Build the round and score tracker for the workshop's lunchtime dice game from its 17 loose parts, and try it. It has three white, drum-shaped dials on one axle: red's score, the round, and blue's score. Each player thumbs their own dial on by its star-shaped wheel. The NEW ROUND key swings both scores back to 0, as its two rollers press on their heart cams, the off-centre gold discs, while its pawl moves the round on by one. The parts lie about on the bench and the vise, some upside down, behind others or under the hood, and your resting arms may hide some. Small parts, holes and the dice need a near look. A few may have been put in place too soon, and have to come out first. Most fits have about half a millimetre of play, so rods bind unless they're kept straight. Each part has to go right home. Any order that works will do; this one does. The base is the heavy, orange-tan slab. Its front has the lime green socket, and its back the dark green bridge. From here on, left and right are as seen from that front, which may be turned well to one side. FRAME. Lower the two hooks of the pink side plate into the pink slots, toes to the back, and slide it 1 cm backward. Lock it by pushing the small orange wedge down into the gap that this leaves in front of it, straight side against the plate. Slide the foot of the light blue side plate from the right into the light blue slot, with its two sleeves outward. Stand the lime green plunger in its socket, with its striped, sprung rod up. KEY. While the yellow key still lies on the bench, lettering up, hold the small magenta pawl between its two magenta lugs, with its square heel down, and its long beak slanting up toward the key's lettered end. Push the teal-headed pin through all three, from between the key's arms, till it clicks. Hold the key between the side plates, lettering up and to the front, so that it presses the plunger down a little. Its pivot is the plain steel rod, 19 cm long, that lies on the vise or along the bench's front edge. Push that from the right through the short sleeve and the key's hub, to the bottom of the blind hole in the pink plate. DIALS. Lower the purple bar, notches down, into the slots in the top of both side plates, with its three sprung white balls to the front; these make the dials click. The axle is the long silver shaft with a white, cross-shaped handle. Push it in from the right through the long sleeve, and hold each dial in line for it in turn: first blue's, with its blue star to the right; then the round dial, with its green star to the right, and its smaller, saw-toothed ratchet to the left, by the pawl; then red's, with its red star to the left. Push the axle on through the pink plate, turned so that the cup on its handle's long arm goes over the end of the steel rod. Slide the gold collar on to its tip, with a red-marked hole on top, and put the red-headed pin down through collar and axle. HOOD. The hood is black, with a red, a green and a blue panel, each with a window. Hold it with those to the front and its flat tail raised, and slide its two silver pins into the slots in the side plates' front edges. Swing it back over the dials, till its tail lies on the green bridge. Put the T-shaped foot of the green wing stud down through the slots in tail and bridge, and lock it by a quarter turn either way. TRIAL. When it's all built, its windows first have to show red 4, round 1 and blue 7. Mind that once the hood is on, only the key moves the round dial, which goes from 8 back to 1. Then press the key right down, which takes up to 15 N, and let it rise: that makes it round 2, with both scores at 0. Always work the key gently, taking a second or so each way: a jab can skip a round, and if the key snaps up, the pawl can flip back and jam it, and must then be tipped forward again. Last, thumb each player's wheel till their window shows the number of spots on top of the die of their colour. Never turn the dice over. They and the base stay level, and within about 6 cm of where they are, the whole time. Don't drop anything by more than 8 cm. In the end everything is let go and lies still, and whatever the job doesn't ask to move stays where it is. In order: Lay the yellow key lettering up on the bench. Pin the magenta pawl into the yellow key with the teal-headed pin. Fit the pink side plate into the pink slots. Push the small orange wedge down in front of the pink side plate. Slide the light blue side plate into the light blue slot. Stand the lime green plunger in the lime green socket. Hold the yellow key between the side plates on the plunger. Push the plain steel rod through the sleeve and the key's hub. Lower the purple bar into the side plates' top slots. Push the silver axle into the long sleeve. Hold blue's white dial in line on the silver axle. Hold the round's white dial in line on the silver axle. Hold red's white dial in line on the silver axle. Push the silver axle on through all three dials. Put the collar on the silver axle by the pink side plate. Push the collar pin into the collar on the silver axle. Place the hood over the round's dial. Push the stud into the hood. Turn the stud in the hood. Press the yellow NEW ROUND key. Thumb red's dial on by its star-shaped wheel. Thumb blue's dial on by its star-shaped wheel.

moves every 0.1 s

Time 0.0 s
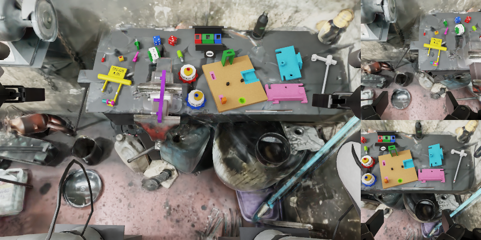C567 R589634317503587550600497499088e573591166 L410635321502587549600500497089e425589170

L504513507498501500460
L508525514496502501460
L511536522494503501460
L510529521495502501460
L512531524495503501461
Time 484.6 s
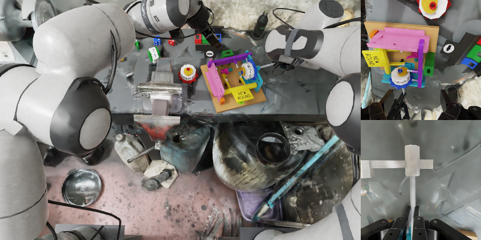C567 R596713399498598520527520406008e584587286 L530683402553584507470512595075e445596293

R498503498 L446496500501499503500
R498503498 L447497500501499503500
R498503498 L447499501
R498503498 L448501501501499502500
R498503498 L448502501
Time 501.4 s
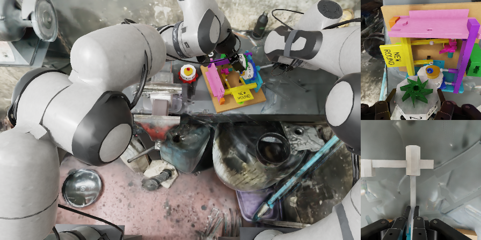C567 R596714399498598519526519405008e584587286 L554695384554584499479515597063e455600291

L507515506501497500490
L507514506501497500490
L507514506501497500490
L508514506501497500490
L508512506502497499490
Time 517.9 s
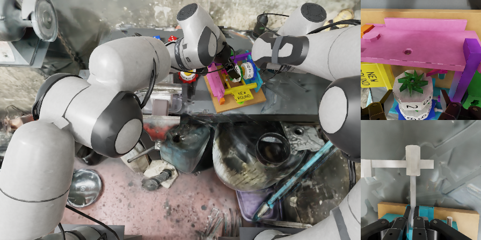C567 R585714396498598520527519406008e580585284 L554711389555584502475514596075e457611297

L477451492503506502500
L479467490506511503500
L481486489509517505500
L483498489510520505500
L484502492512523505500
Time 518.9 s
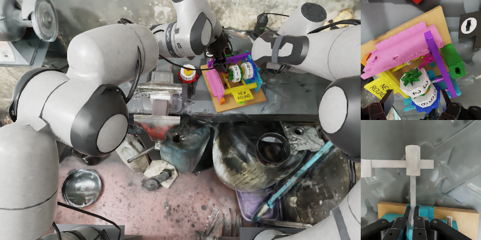C567 R584714396498598519526519405008e580585284 L546702390549587501517489598075e452603295

L485496497512526504500
L485496497512526504500
L485496498512526504500
L485495498512526504500
L485495499512527504500
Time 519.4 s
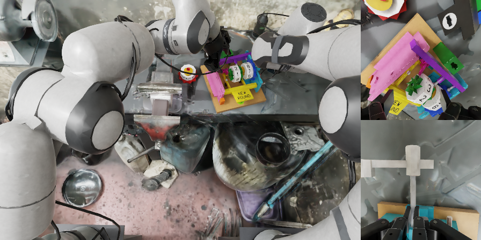C567 R584714396498598519526519405008e580585284 L542702390545589501546476586075e450603296

L485495499512527504500
L486495499512527504500
L486495500512527504500
L486495500511527503500
L486495500511527503500
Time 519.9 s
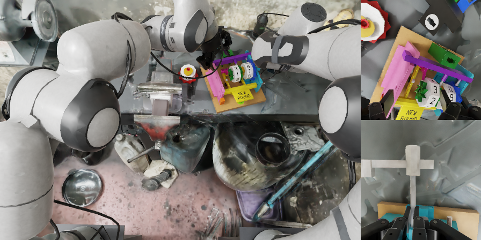C567 R584714396498598519526519405008e580585284 L539703391541591501571468563075e448603296

L485495500510528504500
L485496500510528504500
L486497500510527504500
L487497501510526503500
L490498500507521502500
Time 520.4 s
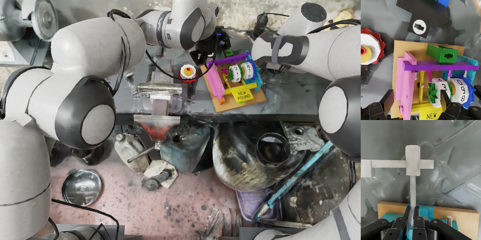C567 R584714396498598519526519405008e580585284 L535703392537593500587465534075e446603297

L490498499506521502500
L490499499507522503500e498498499
L491499500506518502500e499498499
L494499500504513502500
L494498500502508502500
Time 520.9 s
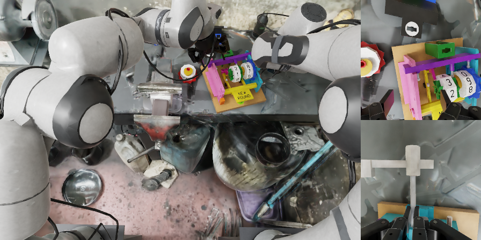C567 R584714396498598519526519405008e580585284 L533703392536593500593465514075e446603297

L494498500501505502500
L494498501501504501500
L494498501501503501500
L495498501
L497498500
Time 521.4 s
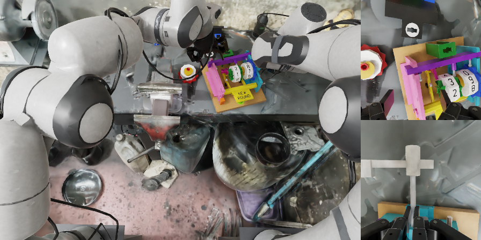C567 R584714396498598519526519405008e580585284 L532703392535594499593465511075e446603297

L499498499
L500498498
L500499498
L500499498
hold
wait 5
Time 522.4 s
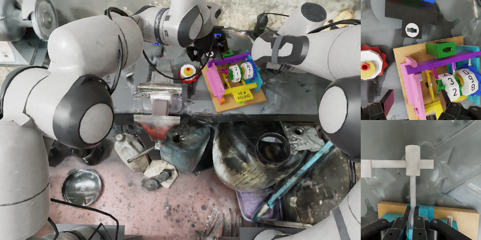C567 R584714396498598519526519405008e580585284 L532702392534594499593466510075e446603297

hold
L497501500502507501500
L494501501505515502500
L491503503507521503500
L488503504508524504500
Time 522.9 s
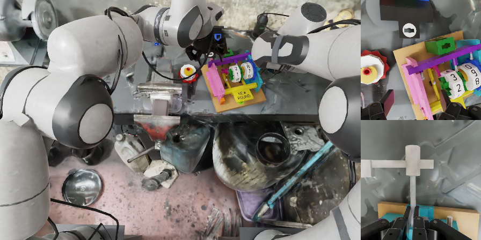C567 R584714396498598519526519405008e580585284 L530703392532595499595468496075e445602297

L487503505508526504500
L487503505508526503500
L488503505507527503500
L490503505507527502500
L491504505507527502500
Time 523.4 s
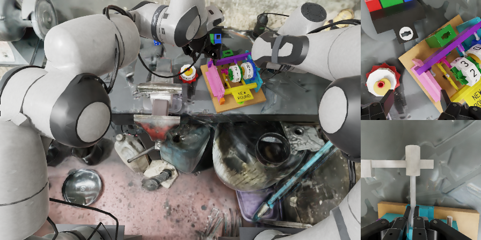C567 R584714396498598519526519405008e580585284 L525704392526597499589475462075e444602297

L493505506506527502500
L493506505506527502500
L494508506506527502500
L494509507505527501500
L495510507505527501500
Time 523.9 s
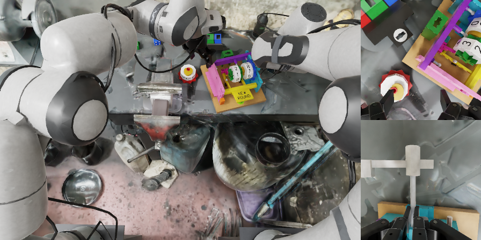C567 R584714396498598519526519405008e580585284 L521705393520598499573484433075e443602298

L495511507504526501500
L495511508504526501500
L496511508504526501500
L496511509503526501500
L497512509503526501500
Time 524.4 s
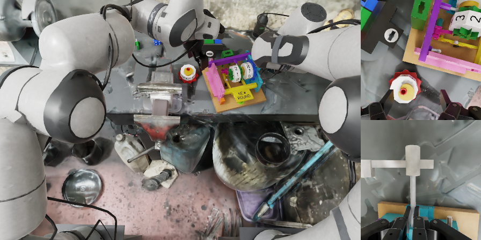C567 R584714396498598519526519405008e580585284 L517708393515599499547492412075e442604299

L497512510503526501500
L497513510503526501500
L497513510503527501500
L497513511502527501500
L497514511502527501500
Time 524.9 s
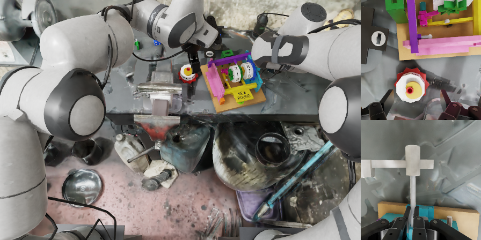C567 R584714396498598519526519405008e580585284 L513711393509600499516497401075e441605300

L497514511502527501500
L497515511501527501500
L497516510501527501500
L498515511501525501500
L500513510500518500500
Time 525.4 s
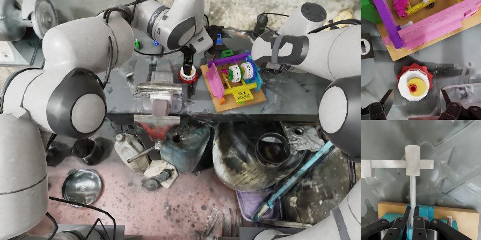C567 R584714396498598519526519405008e580585284 L510715394504600499483500401075e441608301

L501512510500516500500
L501511510500516500500
L501510509500514499500
L501511509500514499500
L501512509499515499500
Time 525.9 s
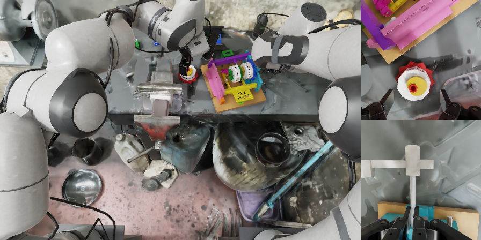C567 R584714396498598519526519405008e580585284 L508718394501600499465500406075e441610302

L501510509499512499500
L503508509499507499500e502515506
L504506508499504498500e502513505
L504505508
L504505507
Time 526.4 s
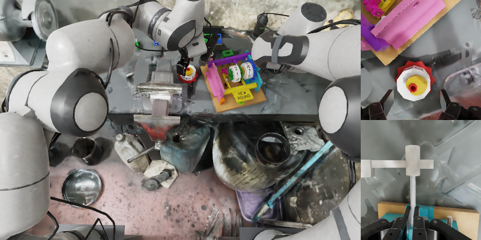C567 R584714396498598519526519405008e580585284 L508719395500600499457499410075e441611303

L504506507
L505505506
L505504505
L505501503
L504499501
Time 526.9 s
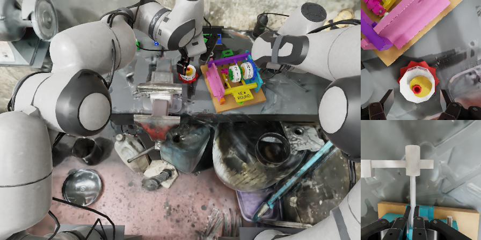C567 R584714396498598519526519405008e580585284 L508721397501600499456499410075e442614304

L503497500
L501497499
L500498498
L499499498
L499500498
L499500498
L499500498
L499500498
L498500498
L498500498
L498500498
L498500499
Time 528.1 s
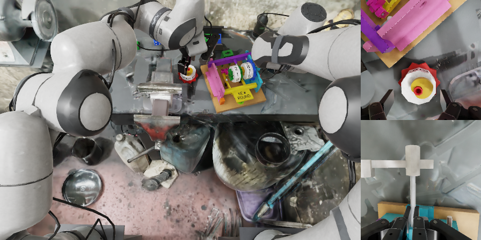C567 R584714396498598519526519405008e580585284 L509720397502600498457499410075e442615304

hold
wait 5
L500501500
L500504500
L500506500
L500508501
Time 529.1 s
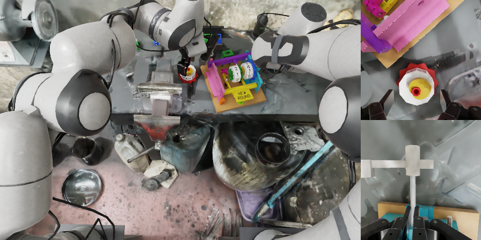C567 R584714396498598519526519405008e580585284 L509721396502600497456498410075e442614304

L501510502
L501511503
L501513504
L501514506
L502515507
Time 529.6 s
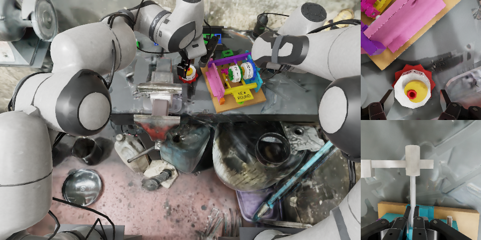C567 R584714396498598519526519405008e580585284 L509723394501600496456497410075e441615304

L502517508503499499500
L502518509503499499500
L502518509503499500500
L502517509503499500500
L502517510503499500500
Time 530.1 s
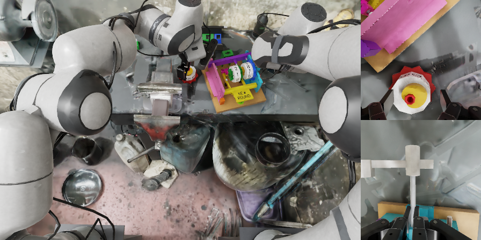C567 R584714396498598519526519405008e580585284 L509726394502600496456497410075e441616305

L502514510504499500500
L502512510504499500500
L502511510503499500500
L501511509503499501500
L501511509503499501500
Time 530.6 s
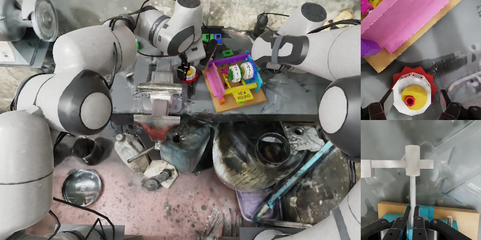C567 R584714396498598519526519405008e580585284 L509727394503600497456498410075e441616305

L502511508503499501500
L501510507
L501510505
L502505505
L502499505
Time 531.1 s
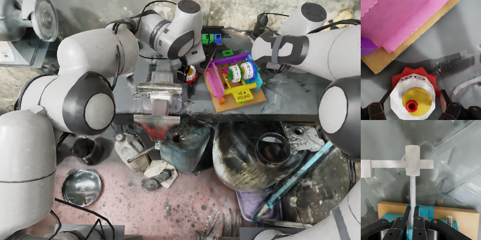C567 R584714396498598519526519405008e580585284 L509731395502600498457499410075e442618305

L502494505
L501493503
L499495501
L498498498
L497500497
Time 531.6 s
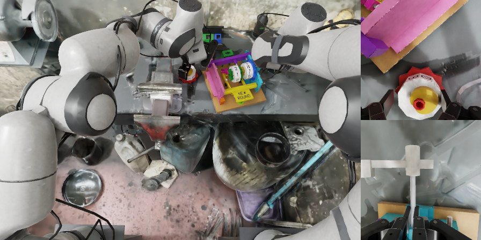C567 R584714396498598519526519405008e580585284 L510729397502600500457501410075e443619305

L497500496
L497500496
L498500496
L498500496
L499499497
L499499498
L500499498
